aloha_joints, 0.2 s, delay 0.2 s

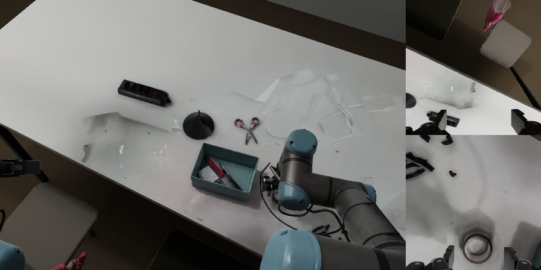R joints 74 -82 127 -135 -90 -16, 456 -297 40, 0 0 -100, 0 100 0, 70. L joints 72 -126 112 -102 -82 -16, 373 364 414, 47 -1 -88, -1 100 -1, 87. Camera 2 -31 1105, 54 -2 -84, -4 -100 0
[1.260, -2.201, 1.947, -1.788, -1.438, -0.281, 1.00, 1.293, -1.431, 2.214, -2.355, -1.575, -0.271, 0.79]

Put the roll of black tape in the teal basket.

[1.260, -2.201, 1.947, -1.788, -1.438, -0.281, 1.00, 1.291, -1.376, 2.236, -2.430, -1.575, -0.274, 0.79]
